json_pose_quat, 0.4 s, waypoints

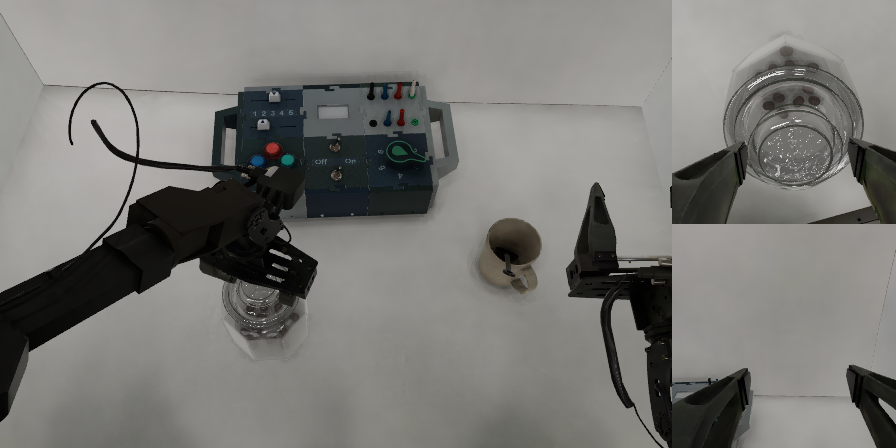R 292 -290 384, 100 2 0, 2 -100 4, 66. L 278 93 161, 0 1 -100, -35 -94 -1, 66. Camera -4 -13 869, 47 1 -88, 3 -100 0
{"right": {"position": [0.292, -0.290, 0.384], "rotation": [0.008, 0.705, 0.018, 0.708], "gripper": 0.066}, "left": {"position": [0.278, 0.093, 0.161], "rotation": [0.003, -0.984, 0.179, -0.002], "gripper": 0.066}}

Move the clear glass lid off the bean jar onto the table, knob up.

{"left": {"position": [0.278, 0.094, 0.157], "rotation": [0.006, -0.984, 0.180, 0.003], "gripper": 0.042}}
